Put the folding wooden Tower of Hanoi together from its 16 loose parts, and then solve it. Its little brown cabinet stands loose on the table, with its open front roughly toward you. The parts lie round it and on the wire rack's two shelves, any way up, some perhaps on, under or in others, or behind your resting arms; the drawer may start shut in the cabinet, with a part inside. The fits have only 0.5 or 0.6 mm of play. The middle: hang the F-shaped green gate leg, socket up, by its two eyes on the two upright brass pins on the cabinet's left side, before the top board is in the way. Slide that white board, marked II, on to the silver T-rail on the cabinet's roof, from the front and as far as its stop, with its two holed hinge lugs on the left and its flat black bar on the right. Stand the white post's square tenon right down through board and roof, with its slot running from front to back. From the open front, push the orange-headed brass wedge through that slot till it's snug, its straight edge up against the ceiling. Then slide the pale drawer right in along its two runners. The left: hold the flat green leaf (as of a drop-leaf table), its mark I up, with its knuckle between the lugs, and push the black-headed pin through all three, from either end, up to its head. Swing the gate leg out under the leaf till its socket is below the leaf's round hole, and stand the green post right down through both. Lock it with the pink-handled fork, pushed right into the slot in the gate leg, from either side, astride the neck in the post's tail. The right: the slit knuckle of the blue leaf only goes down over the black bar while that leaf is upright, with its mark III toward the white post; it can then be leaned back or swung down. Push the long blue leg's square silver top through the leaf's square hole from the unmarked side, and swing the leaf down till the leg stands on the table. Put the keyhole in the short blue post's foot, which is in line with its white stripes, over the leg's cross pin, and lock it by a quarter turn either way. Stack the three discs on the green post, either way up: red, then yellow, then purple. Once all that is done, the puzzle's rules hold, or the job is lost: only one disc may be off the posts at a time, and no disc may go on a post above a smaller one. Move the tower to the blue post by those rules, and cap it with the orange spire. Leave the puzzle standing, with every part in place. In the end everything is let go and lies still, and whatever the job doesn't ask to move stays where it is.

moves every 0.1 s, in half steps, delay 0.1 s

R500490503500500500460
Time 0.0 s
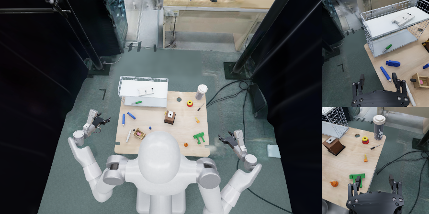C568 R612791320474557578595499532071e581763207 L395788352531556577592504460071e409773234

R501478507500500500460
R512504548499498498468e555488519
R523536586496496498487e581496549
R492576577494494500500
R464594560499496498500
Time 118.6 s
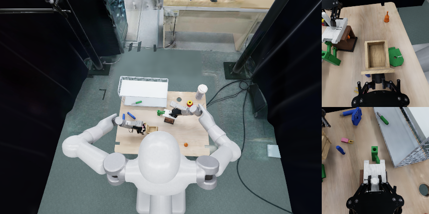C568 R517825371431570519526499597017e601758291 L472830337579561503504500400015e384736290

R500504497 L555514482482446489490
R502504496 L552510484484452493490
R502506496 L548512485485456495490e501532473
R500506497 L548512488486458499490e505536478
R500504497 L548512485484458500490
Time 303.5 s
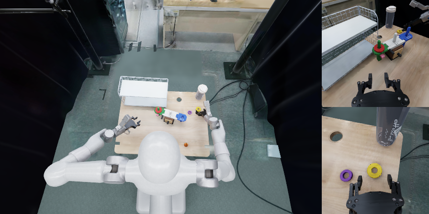C568 R586845386483571569597500525064e598773265 L455804350564547561569500428031e374727258

R496508511
R496516520
R492524528
R492528533
R489524530
R491518526
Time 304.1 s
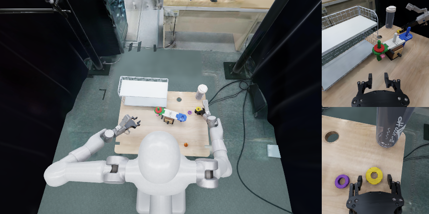C568 R585851392483571569597500524064e595774271 L455804350564547561569500428031e374727258

R494510518
R496506511
R497502505500500500460
R498502501500500500460
R498500501500500500460
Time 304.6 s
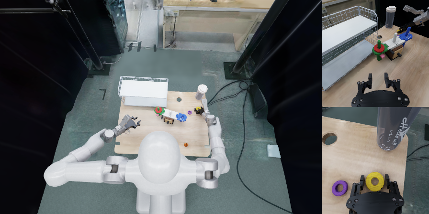C568 R584853394483570569597500524046e592774275 L455804350564547561569500428031e374727258

R500500500500500500460
R500500500500500500460
R500500500500500500460
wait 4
R500494500
R500486500
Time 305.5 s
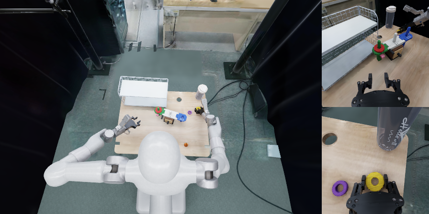C568 R583853394483570569597500525046e593774274 L455804350564547561569500428031e374727258

R503466500
R504450499
R483436499500496500490
R461430497500490500490
R422426495500480500490
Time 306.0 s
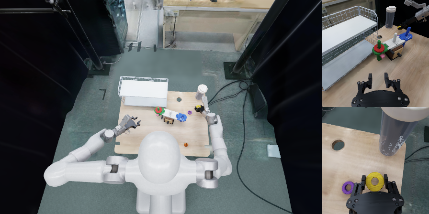C568 R579840394480571568596500528046e596773272 L455804350564547561569500428031e374727258

R397428490502474499490
R381434486502472499490e494504502
R379438487500472500490
R371440487500472503490
R371442487503472500490
